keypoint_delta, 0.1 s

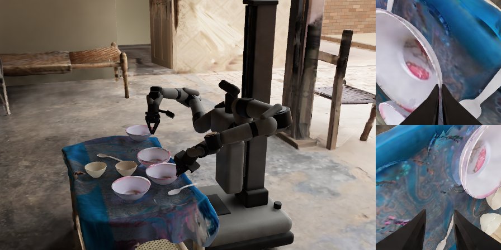R -179 730 1908, -4 86 -50, -4 -50 -86, 31. L -39 790 1553, -44 86 27, 72 51 -46, 3. Base. Camera 846, 0 34 94, 100 0 0

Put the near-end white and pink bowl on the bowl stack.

R506499526492502504482497497 L500500500497498502503502498 B500500500
